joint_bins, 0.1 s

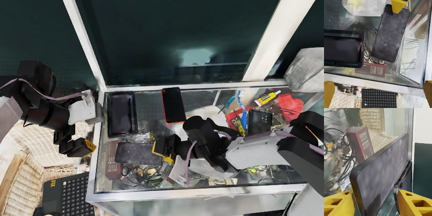R joints 43 105 36 28 -27 -107, 239 23 33, 18 80 -57, 20 54 82, 43. L joints -4 87 73 -71 32 78, 273 205 177, 5 -52 -85, -99 -11 1, 93. Camera 1 39 715, 51 -5 -86, -10 -99 0

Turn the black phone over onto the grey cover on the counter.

130 126 134 112 135 129 118 128 128 128 128 128 128 255
